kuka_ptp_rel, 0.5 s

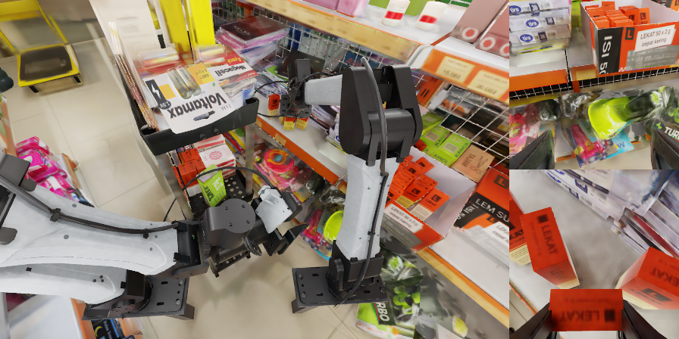R joints 7 119 87 -14 11 11, 553 -196 91, 70 -11 -71, -16 -99 0, 38. L joints -76 76 18 43 -12 -3, 121 -119 130, 43 -87 -26, -90 -44 -1, 65. Camera -83 -7 546, 62 -6 -78, -5 -100 3

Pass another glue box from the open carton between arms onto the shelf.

R: PTP_REL {A1 -0.28, A2 -0.74, A3 0.99, A4 -0.62, A5 -1.32, A6 -0.69}
R: GRIP(58.8)
L: GRIP(66.2)
